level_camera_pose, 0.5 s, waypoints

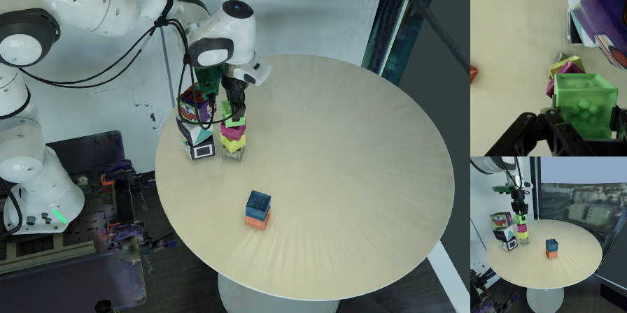R -5 1016 878, -3 100 -1, -22 0 97, 50. Camera 1216, 0 81 58, 100 0 0
R499754469497600499478500597050

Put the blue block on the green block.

R500756470499600500478500597088
